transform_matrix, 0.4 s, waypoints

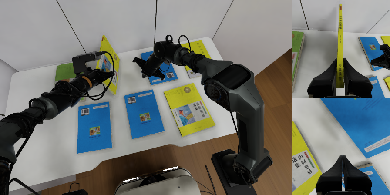R 471 -71 60, 17 32 -93, -59 -73 -35, 0. L 470 121 157, 71 -32 -63, -19 -95 26, 9. Camera 93 9 664, 39 -9 -92, -23 -97 0
right matrix: 0.794 -0.585 0.166 0.471 -0.605 -0.730 0.318 -0.071 -0.065 -0.352 -0.934 0.060; gripper: 0.000
left matrix: 0.677 -0.191 0.710 0.470 0.064 -0.947 -0.316 0.121 0.733 0.259 -0.629 0.157; gripper: 0.009

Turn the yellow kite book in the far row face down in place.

right matrix: 0.822 -0.558 0.116 0.446 -0.561 -0.759 0.331 -0.121 -0.097 -0.337 -0.937 0.065
left matrix: 0.565 -0.324 0.759 0.477 -0.433 -0.899 -0.061 0.083 0.702 -0.295 -0.648 0.208; gripper: 0.000
